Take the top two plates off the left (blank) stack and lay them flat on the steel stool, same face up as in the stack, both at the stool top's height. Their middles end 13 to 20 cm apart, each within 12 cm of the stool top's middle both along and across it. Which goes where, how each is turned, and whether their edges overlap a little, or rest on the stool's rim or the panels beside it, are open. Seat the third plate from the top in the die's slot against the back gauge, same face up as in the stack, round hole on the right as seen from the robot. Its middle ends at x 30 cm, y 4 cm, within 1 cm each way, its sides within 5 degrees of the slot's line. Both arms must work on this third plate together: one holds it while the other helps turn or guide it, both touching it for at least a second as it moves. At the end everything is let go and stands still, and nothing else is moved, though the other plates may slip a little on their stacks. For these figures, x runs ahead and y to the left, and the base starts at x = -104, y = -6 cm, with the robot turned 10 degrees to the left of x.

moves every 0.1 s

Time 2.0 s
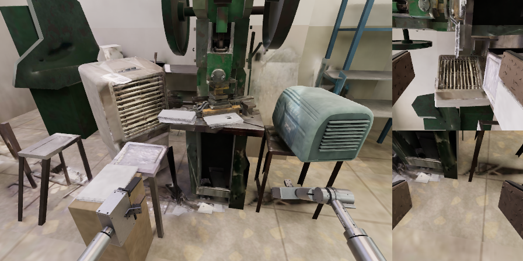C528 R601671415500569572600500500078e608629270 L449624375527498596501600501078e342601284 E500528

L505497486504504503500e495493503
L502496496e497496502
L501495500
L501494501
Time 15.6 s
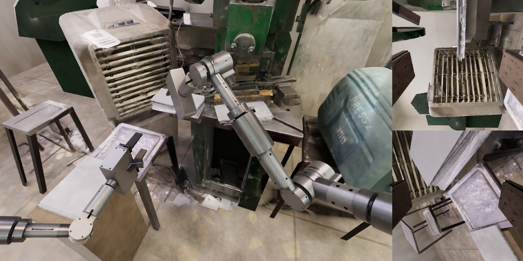C542 R475604403468571563531570436078e558599305 L449622369530496595499600504078e340599282 E500542

B517493504
B517493505
B518493505
B518493504
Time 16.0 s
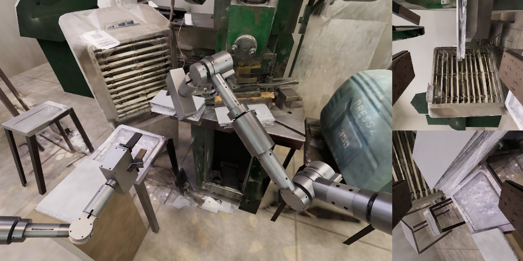C542 R474607407468571563532570436078e556602309 L447625373529496596499600504078e339602285 E500542

B518493504
B518493504
B517493504
B517493505
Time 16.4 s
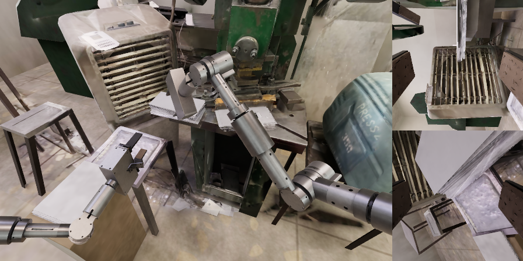C542 R478605403468571563531570436078e560600305 L451623369530496595499600504078e343600282 E500542

B517493505
B517493504
B518493504
B518493504
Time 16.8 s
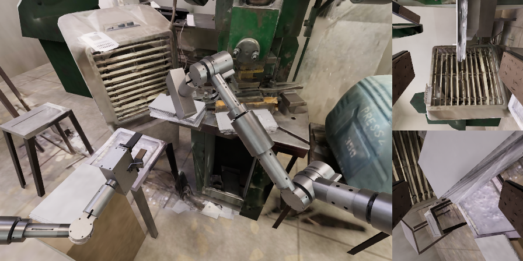C542 R476603405469571563531570436078e558598306 L449620371530496595500600504078e340597284 E500542

B518493504
B517493505
B517493505
B517493504
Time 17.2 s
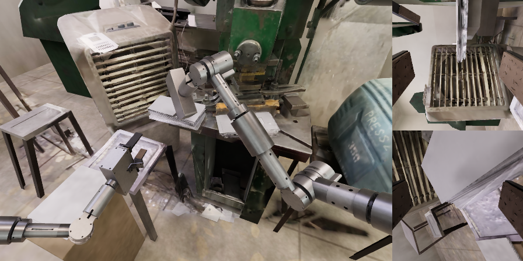C542 R476604406469571563531570436078e557599307 L449622372530496595500600504078e340599286 E500542

B517493504
B518493504
B518493504
B518493505
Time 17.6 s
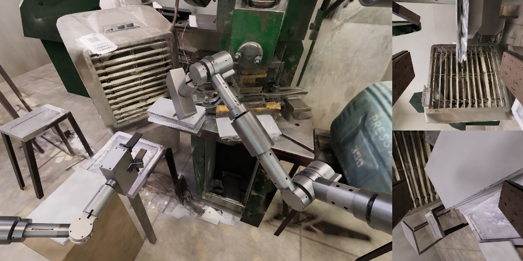C542 R475608402469571563531570436078e557603304 L449625369530496595500600504078e340602281 E500542

B517493505
B517493505
B517493504
B517493504
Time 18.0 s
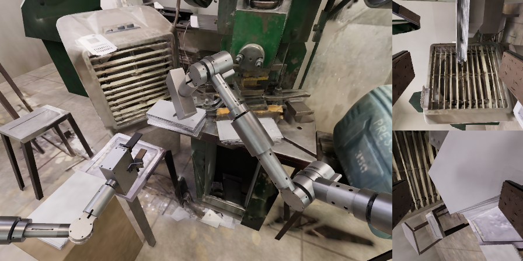C542 R477605404468571563532570436078e559600306 L450622370529496596499600504078e342599282 E500542

B518493504
B518493504
B518493504
B517492504
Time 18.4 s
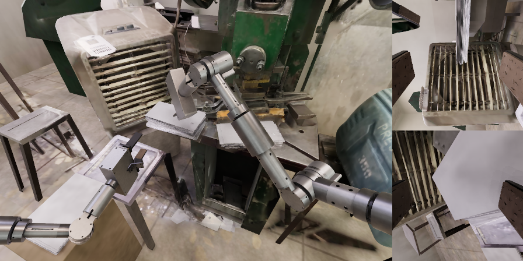C542 R478603405468571563531570436078e560598306 L451620371530496595499600504078e343597283 E500542

B517492505
B517493505
B517493505
B518493504
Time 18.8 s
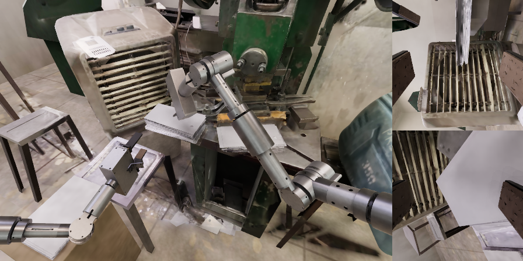C542 R477609401468571563532570436078e560604304 L451627367529496596499600504078e343604279 E500542

B518493504
B518493504
B517493504
B517493504
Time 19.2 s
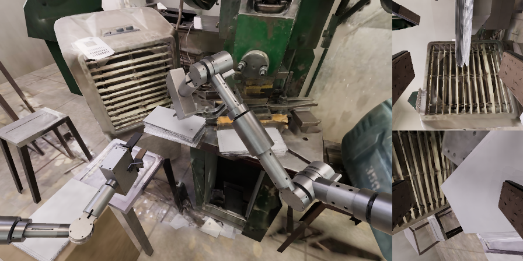C542 R477605404468571563531570436078e560600306 L451623370530496595499600504078e343600282 E500542

B517493504
B513494503
B508496502
hold
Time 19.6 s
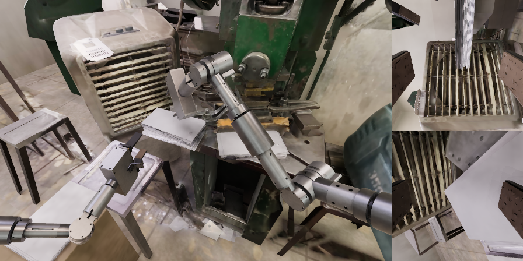C542 R477606404469571563531570436078e559601305 L450623370530496595500600504078e342600283 E500542

hold
hold
hold
R501505502500501500460 L501500501500500500460
R501510503500501500460 L501500501500500500460
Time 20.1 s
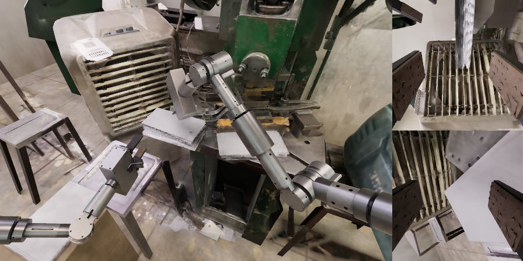C542 R477607404469571563531570436051e559601305 L450623370530496595500600504050e342600283 E500542

R501512503500501500460 L500501501500500500460
R501512503500501501460 L500500502500500500473
R500511503500501501473 L501500501499500500489
R501511503 L501500501
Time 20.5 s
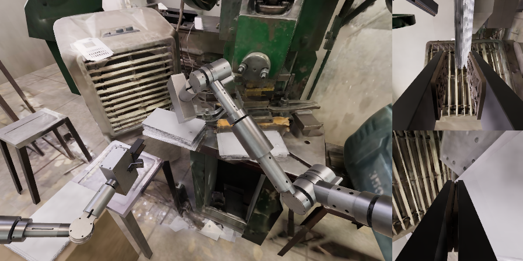C542 R478611405469571564529571436000e560602304 L451624370530497595500600504017e342600283 E500542

R501511503500501500500 L501500502
R501512504 L501500502
R500510502 L501500501
R500508500 L501500501
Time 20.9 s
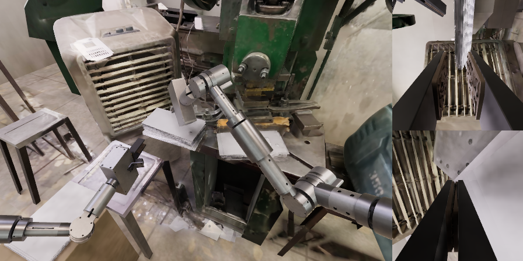C542 R478616406470571564529571435000e560604303 L451623370530497595500600504016e342600283 E500542

R500510500 L501500501
R500512500 L501500501
R500511500 L501500502
R500509500 L501501502
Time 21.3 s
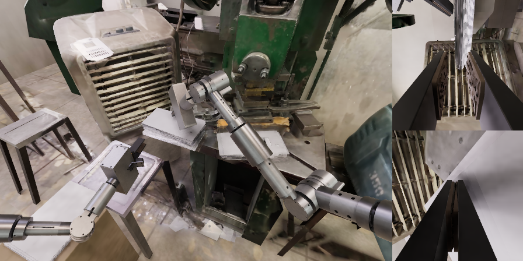C542 R478620407470570564529571436000e561605302 L451624371530497595499600504016e342600283 E500542

R497505495500498500500
R495502491500495500500
R495502491500493500500 L501500501
R495502492500494499500
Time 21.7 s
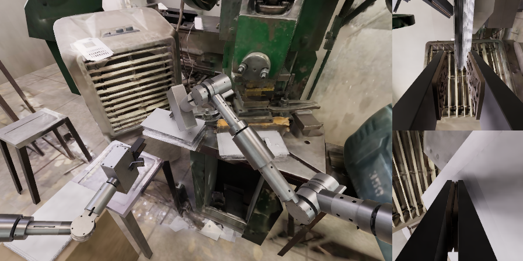C542 R476620404465570563534572439000e562607300 L451624371530497595499600504016e342600284 E500542

R497502495499497499500
R497502495499497500500
R497502494500496500500
R497502494500496500500
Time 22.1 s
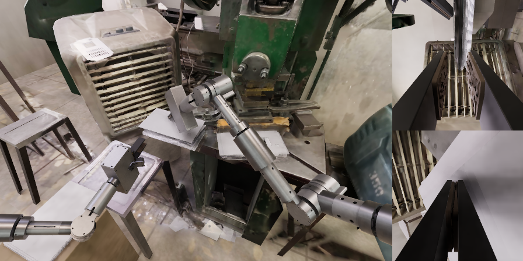C542 R474620402462570561537572441000e563607300 L451624371530497595499600504016e342600284 E500542

R497502494500496500500 L501500501
R497502494499496500500
R498502496499497500500
R498502496500498500500
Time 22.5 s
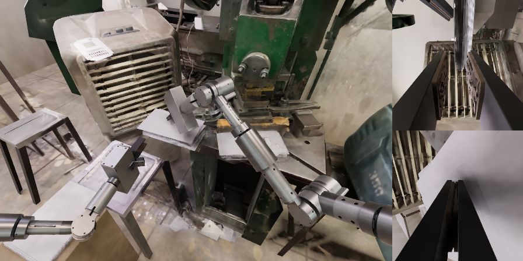C542 R473620400459570559540572443000e564608300 L451624371530497595499600504016e343600284 E500542

R498502496500498500500
R498502496500497500500
R498501496500497500500
R498502496499497499500 L500501501
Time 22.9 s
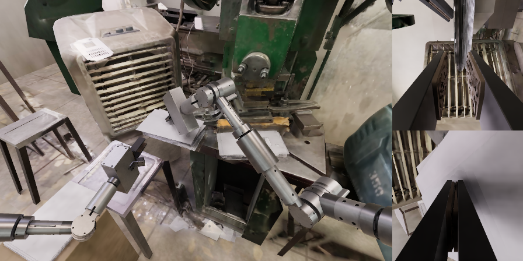C542 R472620399456570557543572445000e564609299 L451624372530497595499600504016e343600284 E500542

R498502496
R498501496500498500500
R498502496500497500500 L501500500
R498502496
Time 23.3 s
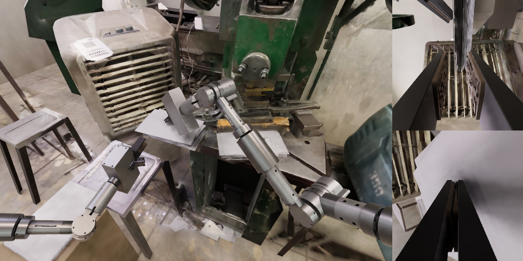C542 R471620397455570556545572447000e565609299 L451624372530497595499600504016e343601284 E500542

R498502496500498500500 L500500501
R499502496
R500502498
hold
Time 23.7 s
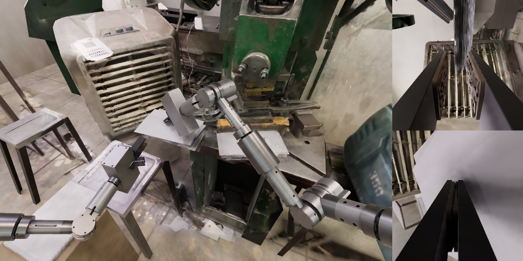C542 R471620396454570555546572448000e565609299 L451624372530497595499600504016e343601284 E500542

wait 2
L504499505
L507499510
L508498511
L508497510500501500500
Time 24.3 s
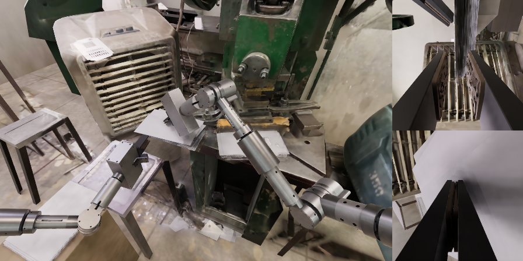C542 R471620396454570555546572448000e565609299 L454623375530497595499600503016e345601286 E500542

L506498511
L504499512
L504499512
L504499512
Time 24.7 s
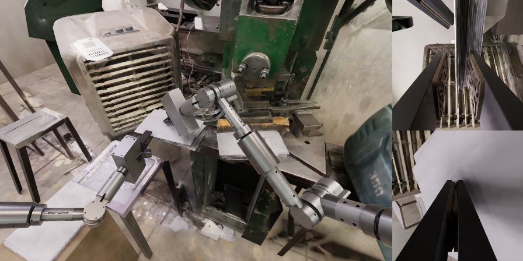C542 R471620396454570555546572448000e565609299 L456623381531497595499600504016e347601289 E500542

L503499507500500500484
L501499501500500500484
hold
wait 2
R500495500
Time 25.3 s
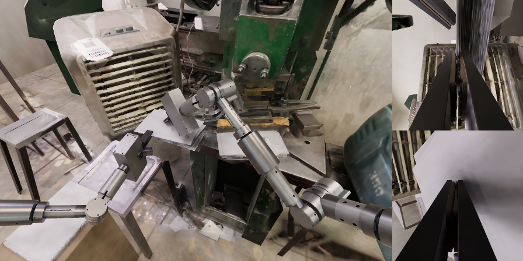C542 R471620396454570555546572447000e565609299 L456622382531497595500600503001e347601290 E500542

R500490500
R500489500
R499488501
R499491501
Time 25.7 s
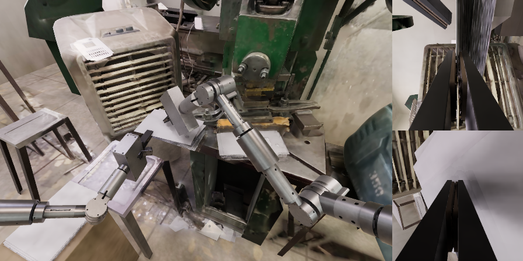C542 R471618395454571554547570446000e564608300 L456622382531497595500600504001e347601290 E500542

R501493502500501500500 L500499500
R503493504500503500500 L500498499
R502493504500503500500 L500497499
R502493503500503500500 L500497499
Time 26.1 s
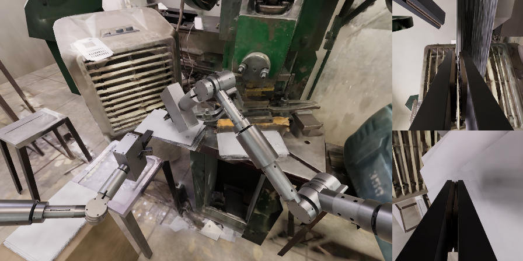C542 R471616396456571555545570444000e563607301 L457622382531497595499600503001e347601290 E500542

R502493503 L499497499
R502494503501502501500 L499497499
R501495502 L500498500
R501496502501502500500 L500498500
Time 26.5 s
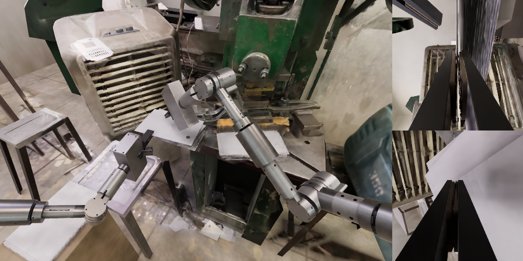C542 R473614397458571556542570443000e563606302 L457621381531498595498600503001e347601290 E500542

R501495503 L500498499
R501495502500502500500 L500498499
R501496502 L499497500
R501495502501502500500 L499497500
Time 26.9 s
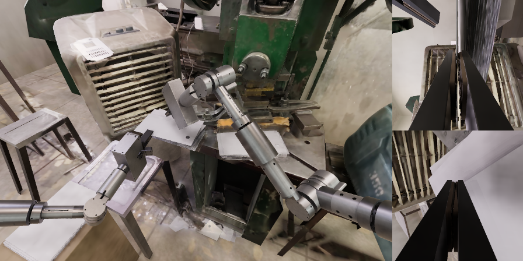C542 R473613398460571558541570441000e562606302 L457621381531498595498600503001e347601290 E500542

R502495503 L500498499
R501495503500502501500 L500498499
R501495502 L499497499
R501495502501502500500 L499497500
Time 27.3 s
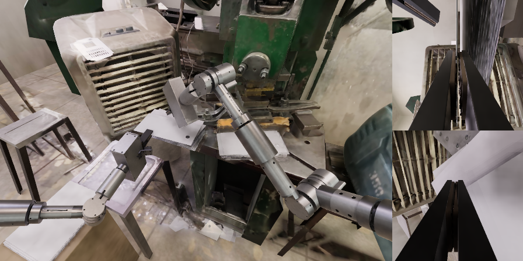C542 R474612398461571558539570440000e562605302 L457620380531498595498600503001e347601290 E500542

R501496502 L500498500
R500497501
R500498501
hold
hold
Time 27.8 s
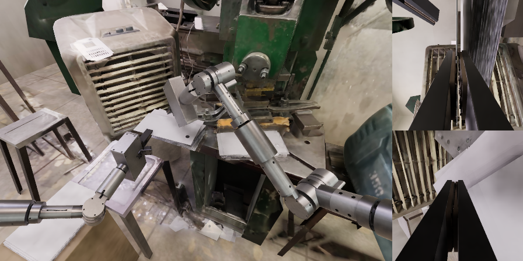C542 R474611399462571559538570440000e562605303 L457619380531498595499600503001e346600290 E500542

hold
hold
hold
L494499500
L488498499
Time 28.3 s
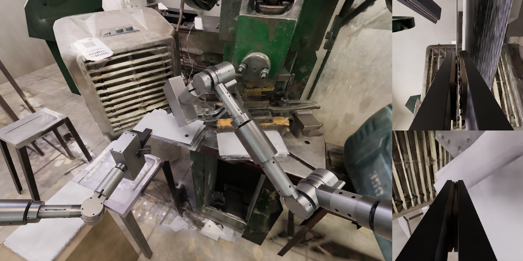C542 R474611399462571559538570440000e562605303 L455618380531497595499600503001e345599289 E500542

L486498499
L486499499500501501499
L487499499
L487499500
